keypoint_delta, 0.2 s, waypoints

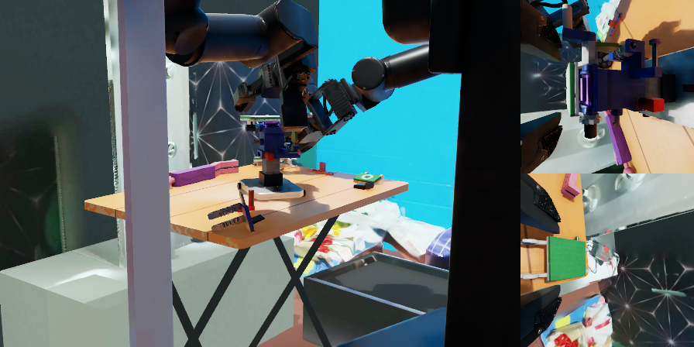R 42 286 1643, -55 62 56, 71 0 70, 77. L 8 147 1422, -24 53 82, -96 -2 -27, 76. Camera 311, 0 20 98, 100 0 0

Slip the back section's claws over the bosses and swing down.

R497504503503501502496501497 L500500500496500499504500501
